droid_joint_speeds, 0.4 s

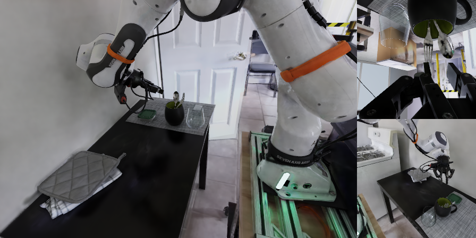R joints 14 36 -23 -92 -28 88 136, 513 -209 210, -59 -57 -57, 70 -71 0, 30. Camera 182 496 534, 28 -80 -53, -95 -30 -4

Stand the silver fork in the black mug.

[0.00, 0.00, 0.00, 0.00, 0.00, 0.00, 0.00, 0.67]
